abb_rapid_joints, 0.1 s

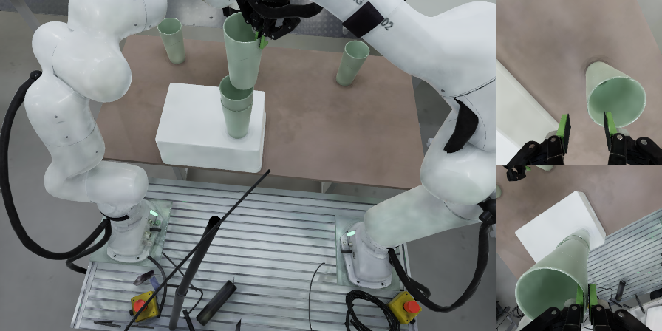R joints 26 -6 32 -69 2 70 90, 232 16 517, 4 8 -100, -49 -87 -9, 4. L joints 0 14 -33 -96 9 113 -94, 562 86 199, 7 -4 -100, 86 -50 8, 42. Camera -270 2 974, 43 3 -90, 10 -100 2
T_ROB_R: MoveAbsJ [26.0,-5.8,32.0,-69.5,2.4,69.9,90.3], vmax, fine, tool0;
T_ROB_R: g_MoveTo 4.0;
T_ROB_L: MoveAbsJ [0.0,13.9,-33.2,-96.4,9.4,113.0,-93.6], vmax, fine, tool0;
T_ROB_L: g_MoveTo 42.3;

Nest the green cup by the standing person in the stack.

T_ROB_R: MoveAbsJ [26.8,-4.0,33.1,-67.4,1.2,69.2,90.7], vmax, fine, tool0;
T_ROB_R: g_MoveTo 0.3;
T_ROB_L: MoveAbsJ [-0.1,14.0,-33.2,-96.5,9.5,113.1,-93.7], vmax, fine, tool0;
T_ROB_L: g_MoveTo 42.4;
